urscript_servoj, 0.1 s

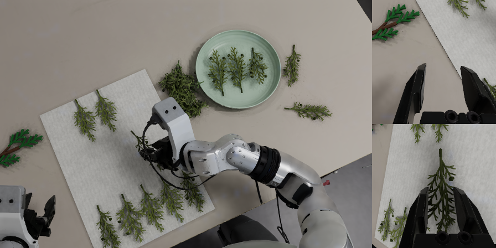R joints -39 -19 37 -4 103 40 -54, 312 48 61, 49 53 -69, 26 -85 -46, 29. L joints -16 105 -48 -4 -85 4 -24, 290 277 88, 66 -34 -66, -45 -89 1, 41. Camera 89 54 926, 27 -11 -96, -36 -93 0
servoj([-0.6881, -0.3255, 0.6443, -0.0762, 1.7906, 0.6903, -0.9344]) # right
rq_move(165) # right
servoj([-0.2855, 1.8324, -0.8423, -0.0630, -1.4894, 0.0747, -0.4224]) # left
rq_move(128) # left

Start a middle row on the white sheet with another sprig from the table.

servoj([-0.7914, -0.1470, 0.7132, 0.0697, 1.7277, 0.6251, -1.0560]) # right
rq_move(255) # right
servoj([-0.2820, 1.8407, -0.8434, -0.0663, -1.4905, 0.0737, -0.4211]) # left
rq_move(125) # left
